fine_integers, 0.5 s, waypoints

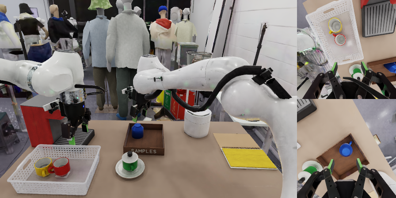R 642 22 125, 10 14 -98, 81 -58 0, 77. L 390 250 171, 0 1 -100, 97 -25 0, 80. Camera -240 -25 624, 92 0 -40, 1 -100 1
64158,2181,12474,-27136,-13982,-2357,7711,39050,24996,17075,-24830,-19153,-46,8028

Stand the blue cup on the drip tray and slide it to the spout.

64698,2220,12301,-27102,-14030,-2362,7688,39075,25075,17096,-24811,-19181,0,8000
